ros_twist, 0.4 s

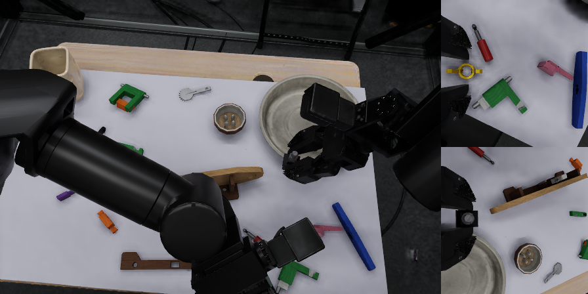R 425 -99 114, 7 50 -87, 99 -15 0, 26. L 229 -44 38, 13 -23 -97, -87 -50 0, 39. Camera 155 21 759, 41 3 -91, 7 -100 0

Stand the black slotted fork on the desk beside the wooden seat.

right_twist: {linear: {x: -0.093, y: 0.028, z: -0.040}, angular: {x: 0.00, y: 0.00, z: 0.24}}
right_gripper: {position: 0.000}
left_twist: {linear: {x: 0.000, y: 0.000, z: 0.000}, angular: {x: 0.00, y: 0.00, z: 0.00}}
left_gripper: {position: 0.040}
